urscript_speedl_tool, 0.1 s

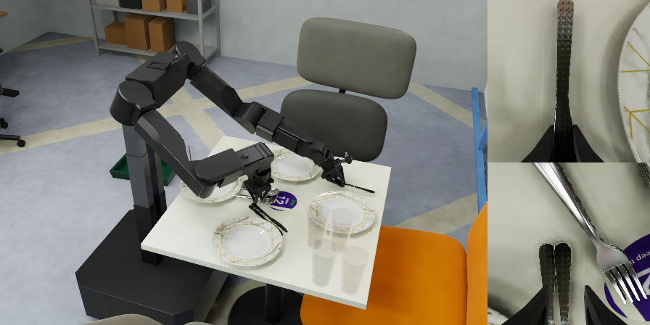R 56 1176 1466, -1 100 2, 80 0 60, 29. L 404 1197 1595, 61 76 -23, -35 0 -94, 14. Camera 1221, 0 56 83, 100 0 0

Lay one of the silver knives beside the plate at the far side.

speedl(in_tool([0.002, -0.031, 0.000, 0.15, -0.02, -0.10]), a=5) # right
rq_move(180) # right
speedl(in_tool([0.014, 0.004, 0.008, 0.00, 0.06, -0.01]), a=5) # left
rq_move(255) # left
